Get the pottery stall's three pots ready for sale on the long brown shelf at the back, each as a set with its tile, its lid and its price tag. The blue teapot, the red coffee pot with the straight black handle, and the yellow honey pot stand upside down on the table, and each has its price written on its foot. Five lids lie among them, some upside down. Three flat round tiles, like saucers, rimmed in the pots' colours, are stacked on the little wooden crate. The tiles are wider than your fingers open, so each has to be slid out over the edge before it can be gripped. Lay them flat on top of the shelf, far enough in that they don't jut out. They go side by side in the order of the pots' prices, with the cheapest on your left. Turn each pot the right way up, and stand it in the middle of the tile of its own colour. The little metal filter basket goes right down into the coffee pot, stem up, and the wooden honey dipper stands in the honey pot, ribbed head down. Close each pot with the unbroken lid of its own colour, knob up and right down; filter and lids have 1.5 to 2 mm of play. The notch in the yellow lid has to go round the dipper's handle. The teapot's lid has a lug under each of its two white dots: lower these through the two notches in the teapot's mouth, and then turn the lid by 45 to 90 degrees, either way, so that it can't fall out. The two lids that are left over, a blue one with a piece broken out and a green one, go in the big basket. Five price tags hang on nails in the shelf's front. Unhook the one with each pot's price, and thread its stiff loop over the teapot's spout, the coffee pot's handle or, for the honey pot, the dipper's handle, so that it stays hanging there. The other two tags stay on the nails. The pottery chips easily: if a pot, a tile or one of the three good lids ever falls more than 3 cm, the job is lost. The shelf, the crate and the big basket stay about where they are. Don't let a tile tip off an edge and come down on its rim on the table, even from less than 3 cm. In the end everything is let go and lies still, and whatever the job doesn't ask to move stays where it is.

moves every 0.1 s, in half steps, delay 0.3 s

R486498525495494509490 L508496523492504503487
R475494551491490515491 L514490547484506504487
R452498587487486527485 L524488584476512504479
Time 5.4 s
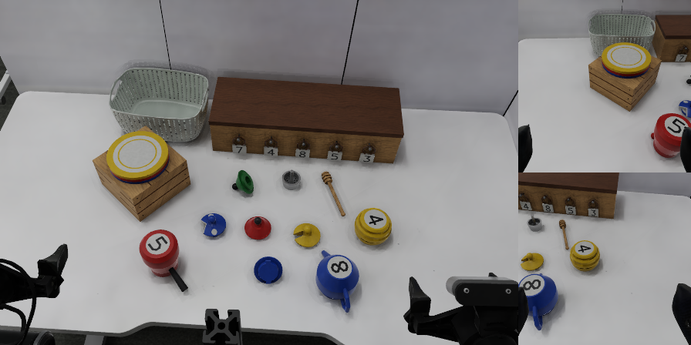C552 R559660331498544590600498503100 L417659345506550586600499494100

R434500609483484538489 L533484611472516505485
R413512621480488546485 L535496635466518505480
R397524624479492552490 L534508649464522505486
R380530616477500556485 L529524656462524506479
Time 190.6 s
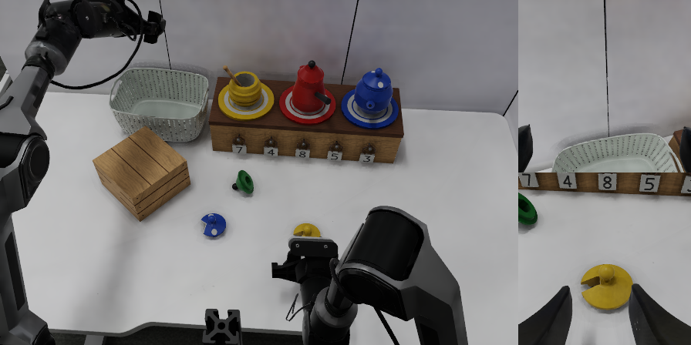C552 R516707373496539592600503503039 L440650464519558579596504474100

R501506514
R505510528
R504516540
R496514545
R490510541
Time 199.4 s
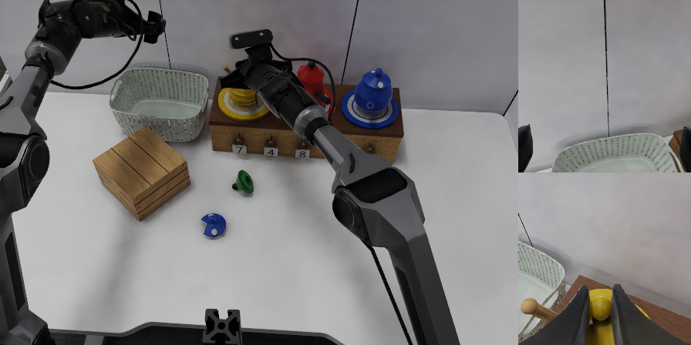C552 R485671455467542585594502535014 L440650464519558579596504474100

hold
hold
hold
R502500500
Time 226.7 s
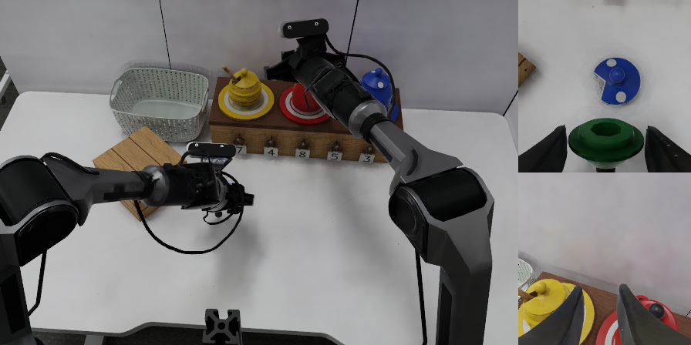C552 R508655444473538588596502528022 L480704395501587549600503492052

L508528537504496500490
L505532536
L503524530
L504520526
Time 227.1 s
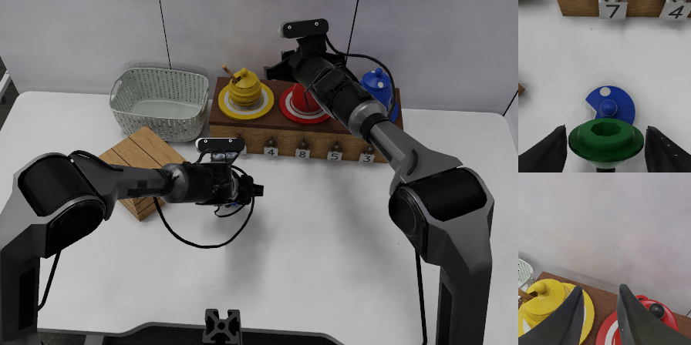C552 R508655444473538588596502528022 L483708403498584554600504498052

L504522524
L504526522
L502530520
L502532516
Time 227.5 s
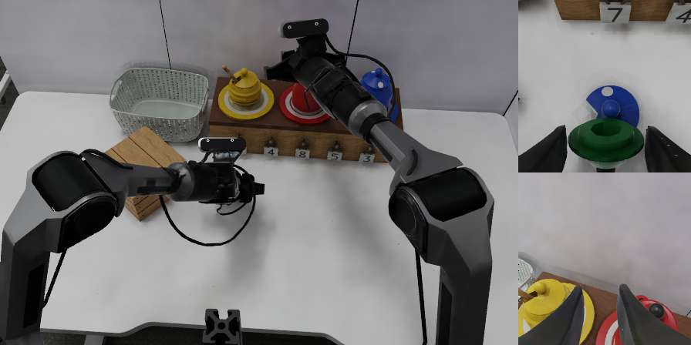C552 R508655444473538588596502528022 L483710406498584555600504499052

L499536514
L497542512
L497542508
L494542505
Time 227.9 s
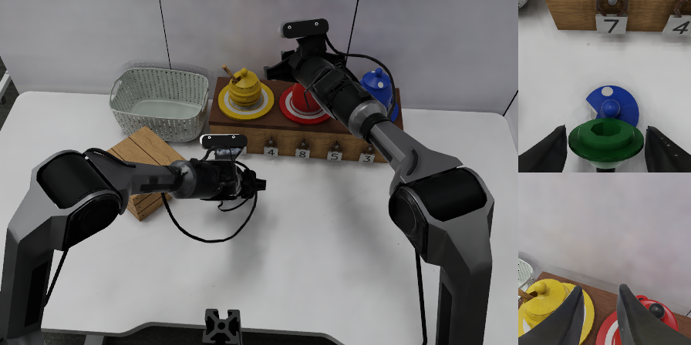C552 R508655444473538588596502528022 L484710409499583556600503499052

L494540501
L494540501494498503490
L494540501494498503490
L492540499494498503490
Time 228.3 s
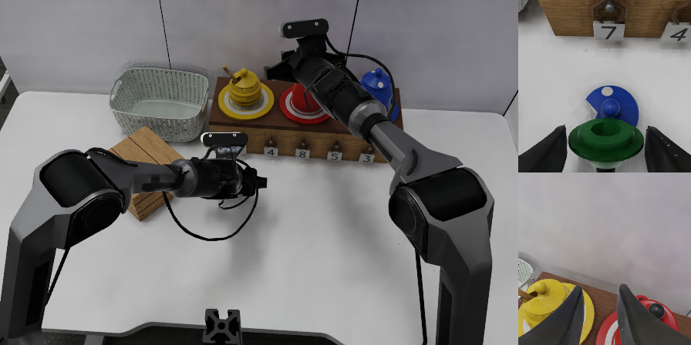C552 R508655444473538588596502528022 L485710410499582557600502498052

L492540499494498503490
L492538497494498503490
L492538497494500503490
L492538497494500503490
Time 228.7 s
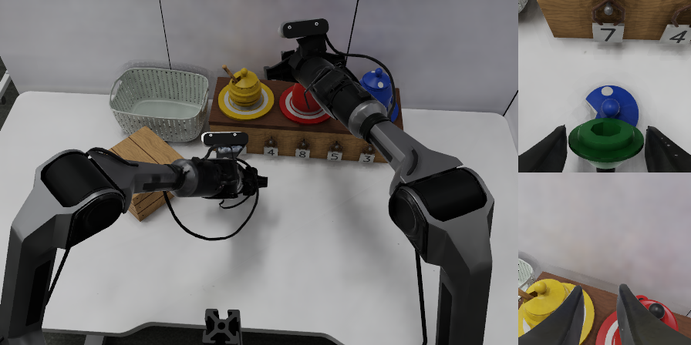C552 R508655444473538588596502528022 L485710411499582557600502499052

L491538495492500503490
L491538495492498503490
L491538493492498503490
L489536495492498503490
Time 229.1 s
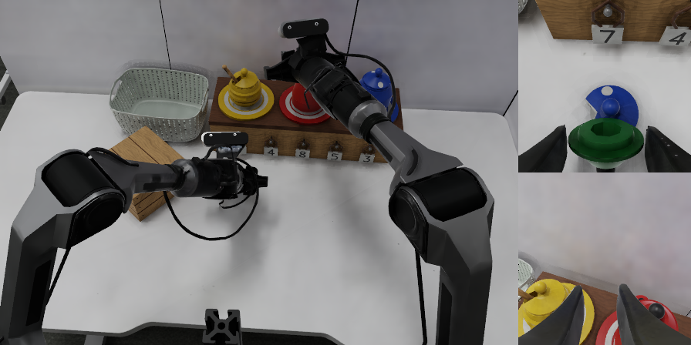C552 R508655444473538588596502528022 L485710411500582558600501499052

L490520481492500503490
L491504469492500505490
L490490459492500505490
L492472455
L495454464
L500446474
L499460486
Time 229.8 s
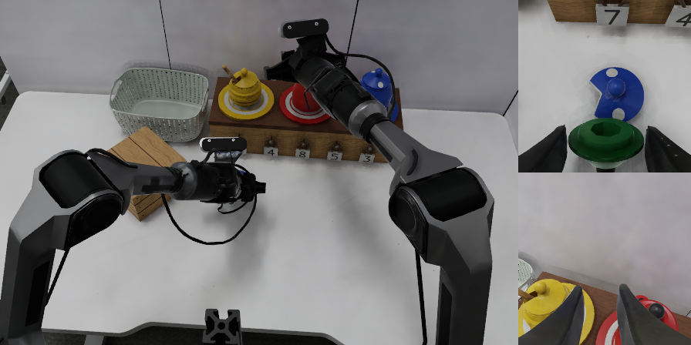C552 R508655444473538588596502528022 L484712406498584554600503499052

L499476492
L500486496
L500486498
L500486500
